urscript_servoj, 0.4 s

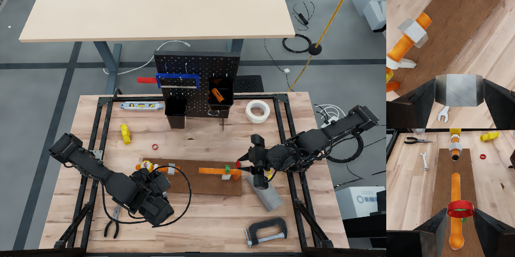R joints 25 52 46 -36 22 19, -60 -183 219, 5 78 -62, 100 -6 0, 28. L joints -32 106 97 -73 -22 -66, -154 109 182, 24 -30 -92, -82 -57 -2, 48. Camera -314 -31 1029, 45 2 -89, 0 -100 -3
servoj([0.4336, 0.9047, 0.7977, -0.6237, 0.3804, 0.3290]) # right
rq_move(166) # right
servoj([-0.5626, 1.8451, 1.6991, -1.2705, -0.3784, -1.1581]) # left
rq_move(101) # left

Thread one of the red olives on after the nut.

servoj([0.4336, 0.8953, 0.7875, -0.6100, 0.3866, 0.3270]) # right
rq_move(204) # right
servoj([-0.4804, 1.8415, 1.7357, -1.2599, -0.3266, -1.0028]) # left
rq_move(162) # left
